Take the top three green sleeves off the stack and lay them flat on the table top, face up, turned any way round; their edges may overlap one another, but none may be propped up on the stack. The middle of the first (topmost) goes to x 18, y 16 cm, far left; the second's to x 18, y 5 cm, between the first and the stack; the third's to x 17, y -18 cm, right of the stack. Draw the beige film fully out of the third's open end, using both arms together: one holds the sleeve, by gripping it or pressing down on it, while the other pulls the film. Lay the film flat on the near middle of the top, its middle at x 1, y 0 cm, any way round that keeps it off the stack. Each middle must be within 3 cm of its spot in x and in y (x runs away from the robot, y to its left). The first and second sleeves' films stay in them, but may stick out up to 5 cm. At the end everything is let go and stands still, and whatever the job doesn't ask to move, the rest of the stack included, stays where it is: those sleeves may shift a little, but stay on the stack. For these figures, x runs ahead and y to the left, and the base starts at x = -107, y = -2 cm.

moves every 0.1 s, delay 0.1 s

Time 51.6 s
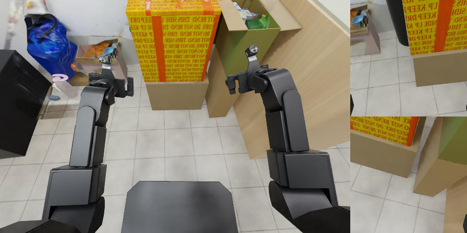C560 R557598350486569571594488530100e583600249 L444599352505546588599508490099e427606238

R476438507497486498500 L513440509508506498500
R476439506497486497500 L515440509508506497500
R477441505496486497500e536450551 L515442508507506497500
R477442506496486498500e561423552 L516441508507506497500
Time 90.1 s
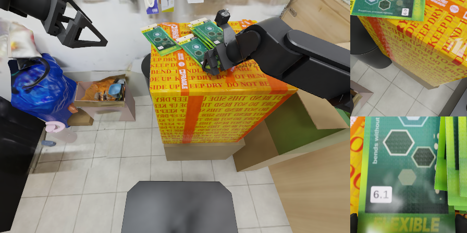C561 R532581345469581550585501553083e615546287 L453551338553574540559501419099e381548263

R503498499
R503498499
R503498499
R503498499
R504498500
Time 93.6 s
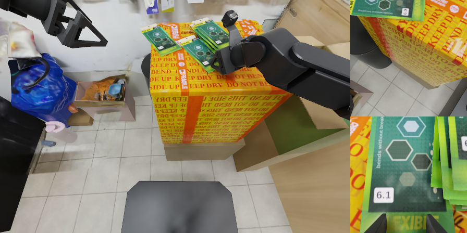C561 R534579345466572560586499550034e618548283 L453551338553574540559501419099e381548263

R492507502
R488506505
R486506509
R484505515
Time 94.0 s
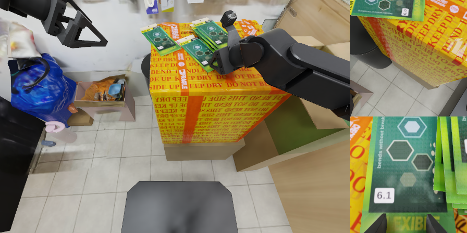C561 R532579346465572560586499551034e617548285 L453551338554574540559501419099e381548263

R485506518
R484506521
R485507522
R484507522e479507513
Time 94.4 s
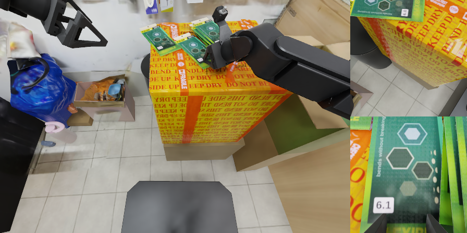C561 R527579353464571560585499552034e612549289 L453551338553574540559501419099e381548263

R485507521e479507513
R485506522
R486505521
R491505515
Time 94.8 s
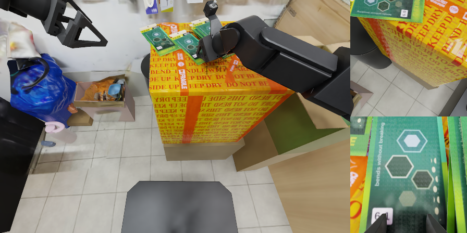C561 R522579360464571560585499552034e606549293 L453551338553574540559501419099e381548263

R492505513
R492505512
R491506512
R491506509
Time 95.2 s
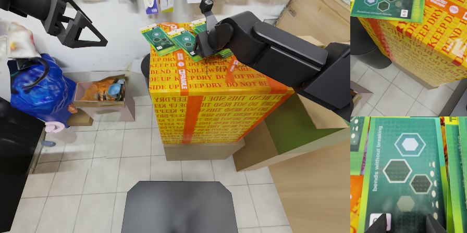C561 R520579364464571560586499552034e603549295 L453551338553574540559501419099e381548263

R492505508
R491505508
R492505506
R492506506
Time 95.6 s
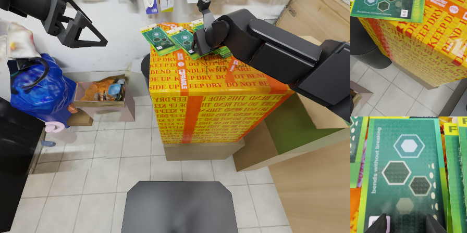C561 R519579367465571560586499551034e601549297 L453551338553574540559501419099e381548263

R492505506
R492506506
R493505503
R494505502
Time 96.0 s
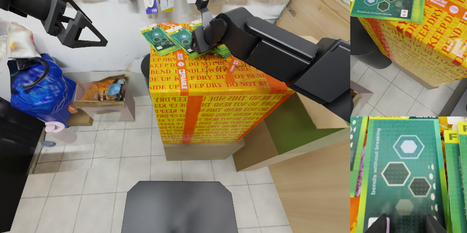C561 R518579369465571560586499551034e600548297 L453551338553574540559501419099e381548263

R494505501
R494505501
R494505500
R494505500
R495505499
